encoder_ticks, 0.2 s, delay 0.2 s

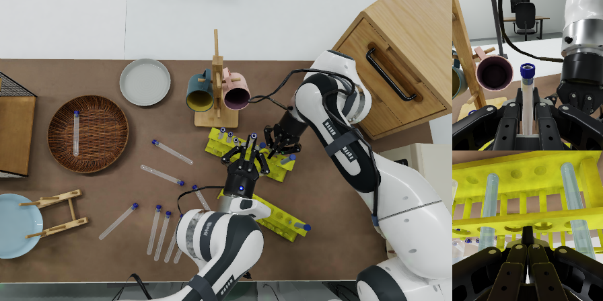R joints 7 46 6 -61 24 75 46, 578 -127 104, -57 37 -73, -54 -84 0, 0. L joints -23 12 -21 -117 134 146 -142, 601 -51 221, 93 -28 -23, -29 -96 -1, 15. Camera 464 36 897, 16 -3 -99, -1 -100 2
2122,2576,2115,1352,2325,2907,2571,0,1791,2184,1808,712,3576,3709,429,15

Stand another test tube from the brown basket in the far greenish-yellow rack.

2125,2572,2111,1327,2324,2932,2571,0,1789,2202,1804,705,3603,3682,399,0
